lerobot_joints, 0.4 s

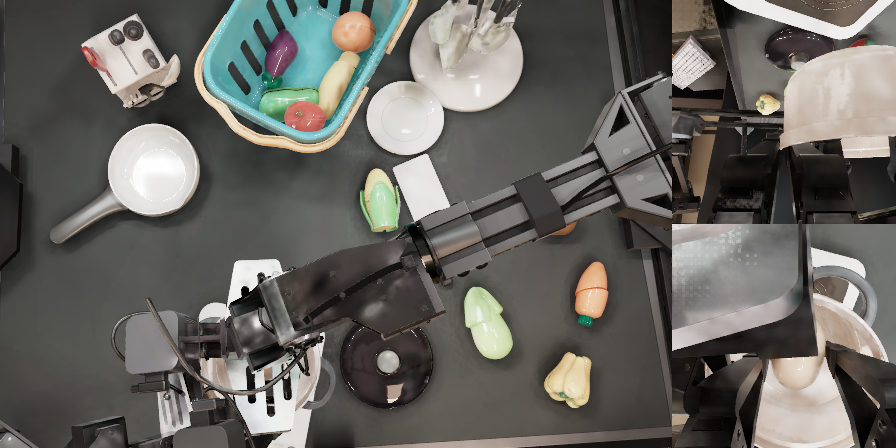R joints 18 32 -28 4 69 16, -194 71 153, -17 25 -95, 98 5 -17, 50. L joints -47 10 18 -119 -48 88, -249 48 173, 11 -77 -63, 99 13 0, 8. Camera -181 -16 819, 18 -1 -98, -7 -100 -1
{"right_j1.pos": 18.3, "right_j2.pos": 32.4, "right_j3.pos": -28.0, "right_j4.pos": 3.6, "right_j5.pos": 69.0, "right_j6.pos": 16.5, "right_grip.pos": 71, "left_j1.pos": -47.1, "left_j2.pos": 10.0, "left_j3.pos": 18.4, "left_j4.pos": -119.1, "left_j5.pos": -48.2, "left_j6.pos": 87.7, "left_grip.pos": 11}

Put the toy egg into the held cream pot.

{"right_j1.pos": 18.0, "right_j2.pos": 26.7, "right_j3.pos": -24.0, "right_j4.pos": 3.7, "right_j5.pos": 70.9, "right_j6.pos": 16.4, "right_grip.pos": 71, "left_j1.pos": -47.1, "left_j2.pos": 10.0, "left_j3.pos": 18.4, "left_j4.pos": -119.1, "left_j5.pos": -48.2, "left_j6.pos": 87.7, "left_grip.pos": 0}
